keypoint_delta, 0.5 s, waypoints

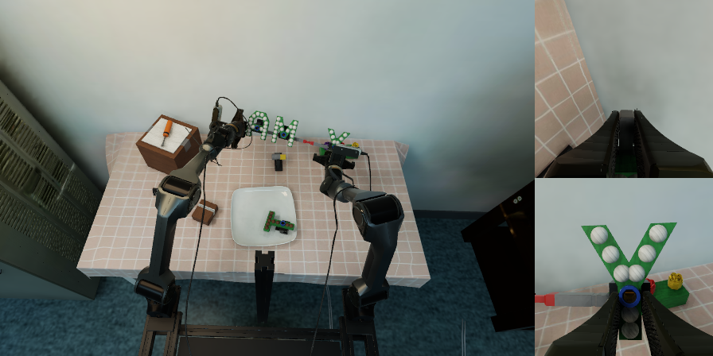R 262 865 683, 20 31 93, 97 5 -22, 20. L -76 868 800, 25 61 75, 19 -79 58, 12. Camera 1019, 2 84 54, 100 -2 0

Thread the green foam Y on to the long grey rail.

R502500500506499499497499501 L497500501497509494502490508
